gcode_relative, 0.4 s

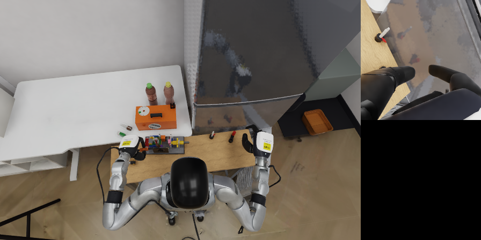R 283 -313 221, 77 38 -52, 64 -35 69, 22, tips -19 105 185, -19 140 195, -18 101 111, -37 101 107, -57 105 101. L 236 214 132, 11 -48 -87, 99 11 7, 16, tips 10 104 188, 12 136 192, 12 102 112, 31 108 109, 50 113 101. Camera -112 24 1120, 46 -1 -89, -3 -100 -1

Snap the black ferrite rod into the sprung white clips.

T1 G91 G1 X0.0 Y0.0 Z0.0 A0.0 B0.0 C0.0 S27.6
T2 G91 G1 X44.7 Y-26.1 Z20.3 A0.4 B-1.3 C-1.7 S0.0
